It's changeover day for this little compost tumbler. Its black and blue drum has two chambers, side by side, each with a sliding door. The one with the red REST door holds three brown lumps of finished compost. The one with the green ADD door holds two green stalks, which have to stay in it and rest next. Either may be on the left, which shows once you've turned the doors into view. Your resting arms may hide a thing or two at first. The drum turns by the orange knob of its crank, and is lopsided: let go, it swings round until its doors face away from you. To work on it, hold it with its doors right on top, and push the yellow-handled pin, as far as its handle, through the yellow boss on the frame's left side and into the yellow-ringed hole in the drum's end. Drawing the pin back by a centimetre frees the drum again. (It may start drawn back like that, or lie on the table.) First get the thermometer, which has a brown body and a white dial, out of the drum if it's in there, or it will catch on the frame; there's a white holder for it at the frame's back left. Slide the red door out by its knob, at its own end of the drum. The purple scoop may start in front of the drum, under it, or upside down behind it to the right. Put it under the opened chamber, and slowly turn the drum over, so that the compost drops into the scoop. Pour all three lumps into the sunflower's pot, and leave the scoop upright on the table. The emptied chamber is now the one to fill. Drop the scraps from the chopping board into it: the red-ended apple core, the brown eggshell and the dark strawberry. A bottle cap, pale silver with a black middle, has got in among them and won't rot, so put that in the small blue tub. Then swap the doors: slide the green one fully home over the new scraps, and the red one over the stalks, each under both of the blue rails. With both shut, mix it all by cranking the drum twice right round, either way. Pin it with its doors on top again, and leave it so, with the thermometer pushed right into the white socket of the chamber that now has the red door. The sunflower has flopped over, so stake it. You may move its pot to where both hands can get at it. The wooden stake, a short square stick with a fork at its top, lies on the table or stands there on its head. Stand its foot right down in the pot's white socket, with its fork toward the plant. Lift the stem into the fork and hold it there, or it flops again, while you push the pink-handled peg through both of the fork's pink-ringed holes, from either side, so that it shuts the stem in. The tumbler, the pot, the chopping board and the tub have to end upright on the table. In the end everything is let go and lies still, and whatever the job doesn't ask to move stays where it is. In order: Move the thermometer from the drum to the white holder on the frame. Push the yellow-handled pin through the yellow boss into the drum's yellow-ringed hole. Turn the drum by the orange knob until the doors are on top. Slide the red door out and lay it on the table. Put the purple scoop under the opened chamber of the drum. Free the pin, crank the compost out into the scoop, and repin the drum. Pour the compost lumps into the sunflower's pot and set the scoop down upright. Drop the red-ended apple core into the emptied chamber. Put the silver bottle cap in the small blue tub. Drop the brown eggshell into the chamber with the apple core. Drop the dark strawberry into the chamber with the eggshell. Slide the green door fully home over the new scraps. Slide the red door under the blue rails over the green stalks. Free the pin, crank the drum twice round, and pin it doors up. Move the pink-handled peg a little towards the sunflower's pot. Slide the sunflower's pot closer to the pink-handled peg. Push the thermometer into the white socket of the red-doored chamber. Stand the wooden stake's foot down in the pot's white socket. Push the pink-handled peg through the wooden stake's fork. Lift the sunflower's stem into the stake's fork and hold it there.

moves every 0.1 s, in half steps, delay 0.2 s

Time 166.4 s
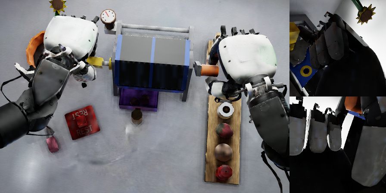C574 R534688311425564520490519402018 L472702322565576499509494599017

R498516484
R498524482
R498530482
R500540488
